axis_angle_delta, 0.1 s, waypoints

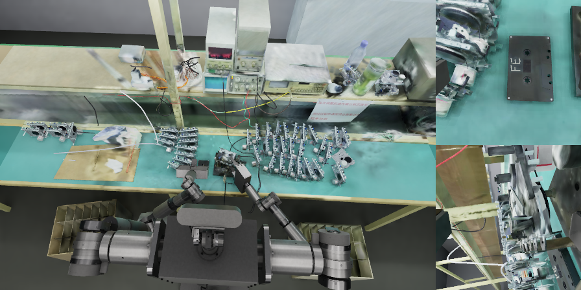R 519 -68 92, 84 52 -14, -17 2 -99, 70. L 475 122 125, 64 -1 -77, 0 -100 1, 77. Camera -120 -31 1351, 51 3 -86, 6 -100 0

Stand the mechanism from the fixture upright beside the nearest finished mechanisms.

right position: 0.9 0.6 -0.1; rotation: -0.10 -0.26 -0.96 1.4; gripper: 7.0
left position: 0.0 0.1 0.0; rotation: 0.34 -0.11 -0.93 0.5; gripper: 7.7
